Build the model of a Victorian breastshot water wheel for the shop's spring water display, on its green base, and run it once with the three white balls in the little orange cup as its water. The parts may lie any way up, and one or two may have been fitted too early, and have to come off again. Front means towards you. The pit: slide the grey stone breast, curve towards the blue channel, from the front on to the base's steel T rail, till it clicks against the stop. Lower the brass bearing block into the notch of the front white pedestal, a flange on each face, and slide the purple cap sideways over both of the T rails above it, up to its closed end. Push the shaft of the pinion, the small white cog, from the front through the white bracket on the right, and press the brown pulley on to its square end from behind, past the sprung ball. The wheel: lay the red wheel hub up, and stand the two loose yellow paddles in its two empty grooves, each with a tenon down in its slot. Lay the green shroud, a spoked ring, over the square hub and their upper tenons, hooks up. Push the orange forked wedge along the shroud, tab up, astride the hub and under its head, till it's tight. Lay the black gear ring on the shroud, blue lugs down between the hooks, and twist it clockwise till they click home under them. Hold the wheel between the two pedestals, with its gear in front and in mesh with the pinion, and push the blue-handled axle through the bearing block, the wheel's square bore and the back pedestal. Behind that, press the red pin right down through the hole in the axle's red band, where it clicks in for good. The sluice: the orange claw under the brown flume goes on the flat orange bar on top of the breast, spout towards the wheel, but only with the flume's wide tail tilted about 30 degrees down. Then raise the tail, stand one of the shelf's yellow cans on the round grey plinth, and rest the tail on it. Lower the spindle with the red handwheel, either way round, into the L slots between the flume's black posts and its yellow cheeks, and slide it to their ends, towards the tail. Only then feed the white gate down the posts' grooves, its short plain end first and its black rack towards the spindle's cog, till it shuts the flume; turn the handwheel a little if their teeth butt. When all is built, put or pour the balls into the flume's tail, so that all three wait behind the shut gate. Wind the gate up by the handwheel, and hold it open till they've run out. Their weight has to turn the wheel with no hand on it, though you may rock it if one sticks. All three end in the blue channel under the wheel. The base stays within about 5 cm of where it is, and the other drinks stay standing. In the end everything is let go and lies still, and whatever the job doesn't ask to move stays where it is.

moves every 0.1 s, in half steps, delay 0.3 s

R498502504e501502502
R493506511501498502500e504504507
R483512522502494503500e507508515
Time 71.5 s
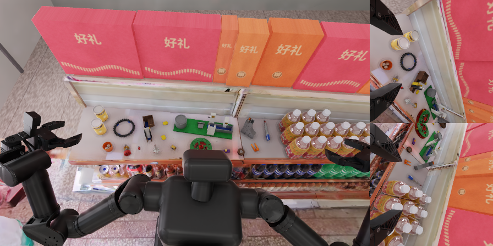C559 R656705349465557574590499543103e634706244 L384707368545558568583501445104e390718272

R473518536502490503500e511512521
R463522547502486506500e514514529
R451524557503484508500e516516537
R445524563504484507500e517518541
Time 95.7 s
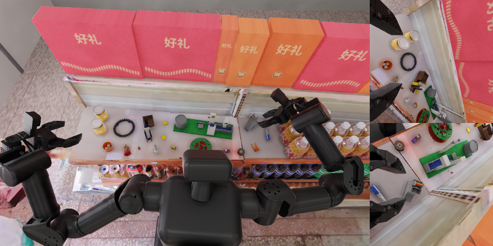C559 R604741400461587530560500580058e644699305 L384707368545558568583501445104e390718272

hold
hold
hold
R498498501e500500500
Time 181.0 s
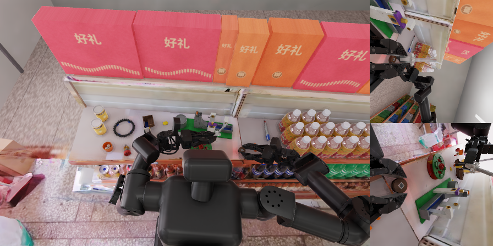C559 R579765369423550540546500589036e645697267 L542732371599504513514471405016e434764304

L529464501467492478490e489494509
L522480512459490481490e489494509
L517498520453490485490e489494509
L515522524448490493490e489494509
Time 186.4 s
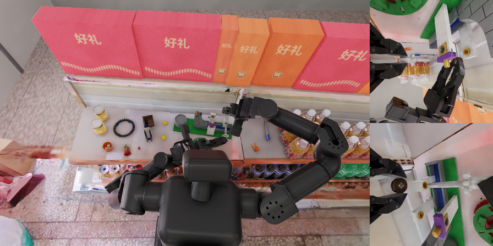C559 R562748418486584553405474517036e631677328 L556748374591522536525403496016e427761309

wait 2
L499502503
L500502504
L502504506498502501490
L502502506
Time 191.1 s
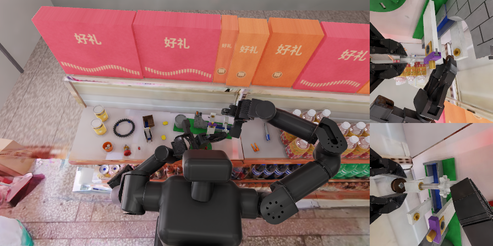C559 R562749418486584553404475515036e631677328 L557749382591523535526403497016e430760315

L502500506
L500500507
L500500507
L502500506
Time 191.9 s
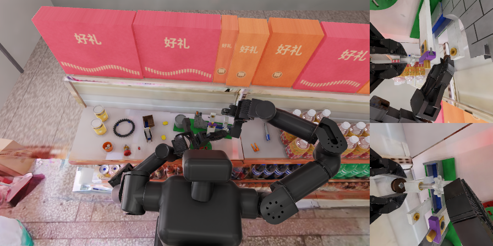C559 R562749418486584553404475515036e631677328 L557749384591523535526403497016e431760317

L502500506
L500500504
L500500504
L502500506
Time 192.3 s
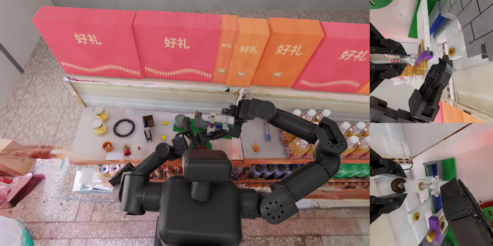C559 R562749418486584553404475515036e631677328 L558749386591523535526403497016e431760318

L500500507
L502500506
L502500506
L502500506
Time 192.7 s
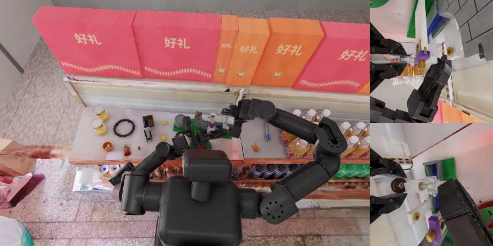C559 R562749418486584553404475515036e631677328 L558749387591523535526403497016e431759319

L502500506
L502500506
L502500506
L502500506
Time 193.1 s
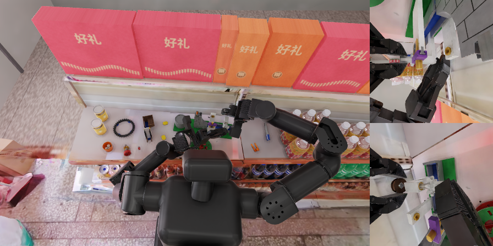C559 R562749418486584553404475515036e631677328 L558749388591523535526403497016e432759319

L502500506
L500500504
L500500504
L502500506
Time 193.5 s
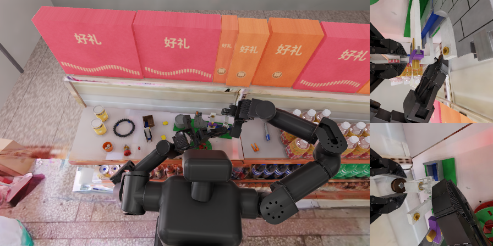C559 R562749418486584553404475515036e631677328 L558749389591523535526403497016e432759320

L502500506
L502500506
L502500506
L502500506
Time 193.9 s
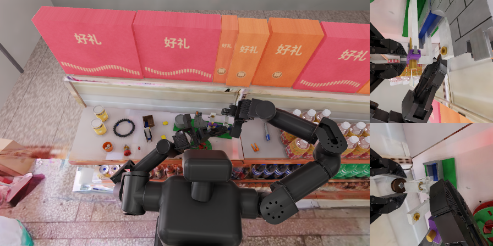C559 R562749418486584553404475515036e631677328 L558749390591523535526403497016e433759321

L502500506
L502500506
L502500506
L502500506
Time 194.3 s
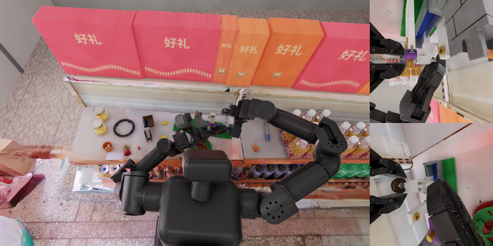C559 R562749418486584553404475515036e631677328 L559749392591523535526403497016e433759322

L502500506
L502500506
L500500504
hold
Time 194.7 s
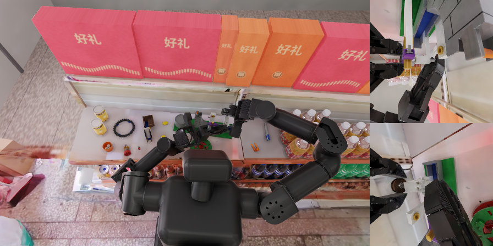C559 R562749418486584553404475515036e631677328 L559749392591523534526403497016e433759323

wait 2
R499498503501500502490
R500496504500498504490
R500498500
R502498496
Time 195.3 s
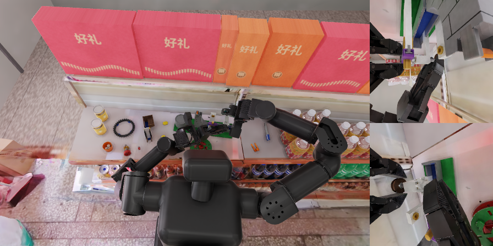C559 R562749418486584553404475515036e631677328 L559749393591523534526403497016e434758323

R499498491
R499498491
R498498494
hold
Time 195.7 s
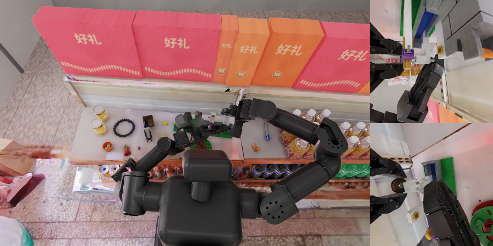C559 R562749418485583553405473514036e631678328 L559749393591523534526403497016e434758323

hold
hold
hold
R500500496 L499500503
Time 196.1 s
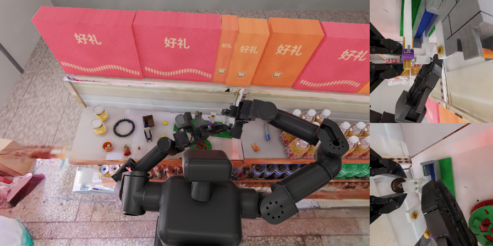C559 R561749417484583553405473514036e632678327 L559749393591523534526403497016e434758323

R497500492 L499500506
R496502490 L499498506
R495502489 L498498504
R496502490
R496502490
R496502490
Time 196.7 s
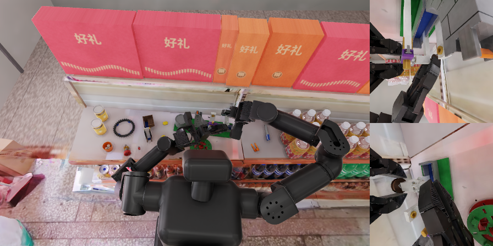C559 R561749416485583553405473515036e632678326 L559749393591523534526403497016e434758324

R496502490
R496504490
R496504493
R496504493
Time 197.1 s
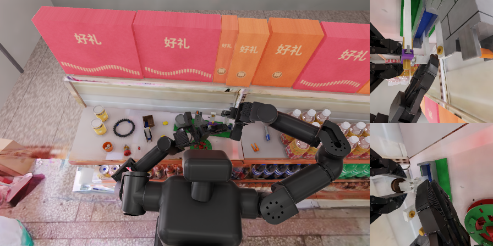C559 R561749414485583553405473515036e633678326 L559749393591523534526403497016e434758324

R496504490
R496504490
R496504490
R496504490
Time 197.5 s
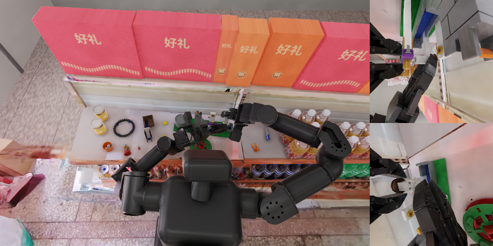C559 R561749413485583553405473514036e633678325 L559749394591523534526403497016e434758324

R495506489
R497506488
R495506489
R495506489
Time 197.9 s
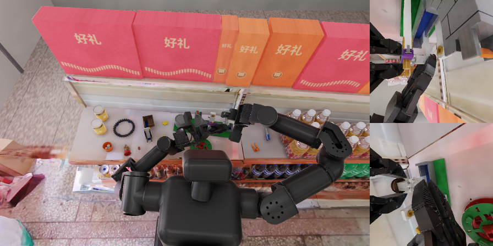C559 R561749412485583554405473515036e634679325 L559749394591523534526403497016e434758324

R496506490
R496506490
R495506492
R495506492
R496506490
R496506490
R497504495
R500500500500500500490 L501500502
R500500500500500500514 L501500502500500500514
R499502498500500500510 L501500502500500500512
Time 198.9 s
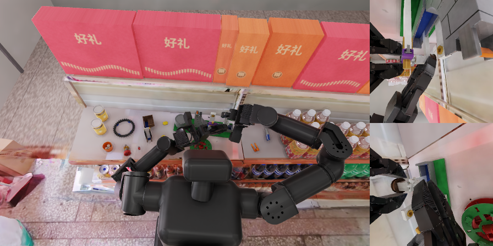C559 R561749412485583554405473515036e634679324 L559749393591523534526403497016e434758324

R500500500500500500508 L500500500500500500510
R500500500 L505506492
L505506492
L505506492
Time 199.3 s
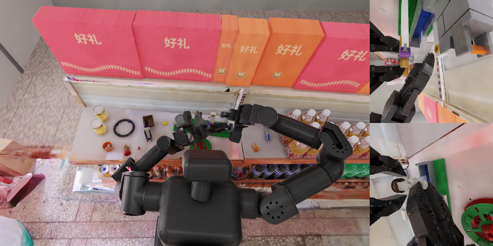C559 R561749412485583554405473515044e634679324 L558748395591523535526403496025e434758324

L505506492
R502494499 L501504490498502501512
R502488496 L495504489498502501512
R502484496 L492502491500502500508
R502484496 L493502493
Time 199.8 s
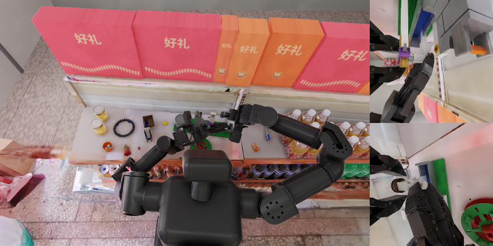C559 R561749412485583554405473515045e634679324 L558748394591523535526403497029e433758324

R502486496 L493500493
R502488496 L495500492
R501490497 L494500494
R501490497 L496502493
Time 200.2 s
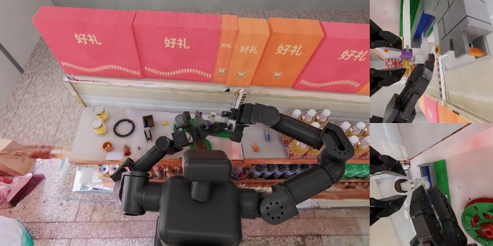C559 R561746411485583554405473515045e634678323 L557748394591523535526403496038e432758323

R501490497 L496502493
R501492497 L497502492
R501492497 L496500493
R501492497 L496502493
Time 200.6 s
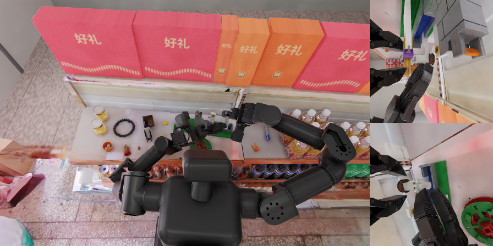C559 R562744411485583554405473515046e635678322 L556748393591523535526403496038e431758323

R499492498 L497502495
R499494498 L498502494
R501494497 L498500494
R501492497 L497502492
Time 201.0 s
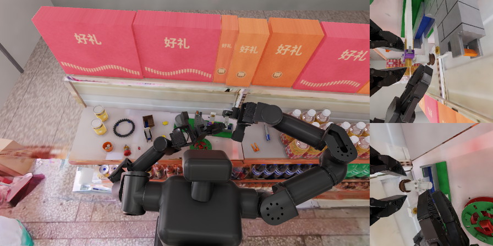C559 R562743410485583554405473515046e635677322 L555747393591523535526403496038e430757322

R501492497 L496502493
R501492497 L497502495
R501494497 L497500495
R499494498 L498500494
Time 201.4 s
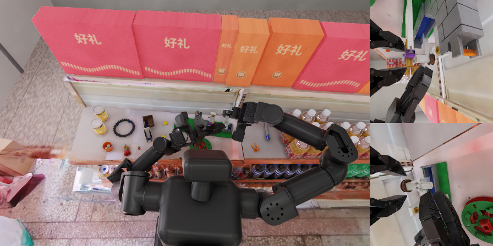C559 R562742410485583554405473515046e635677321 L554747392591523535526403496038e429757322

R499496498 L498502494
L501504494
L501504494
L501502494
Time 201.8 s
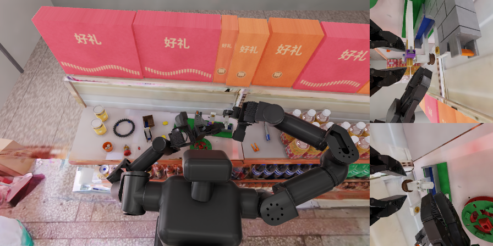C559 R563741410485583554405473515046e635677321 L553747392591523535526403496038e429757322

L501502494
L501502494
L502504496
L502504496
L501502497
L501502497
L501502497
L501502497
L501502497
hold
L504498495503502501500e497496507
L509484487511512502500e487482525
L512466478524522504500e474462549
L506456475532530506500e462440567
L494460468535536511500e453418575
L477462472537538514500e448400575
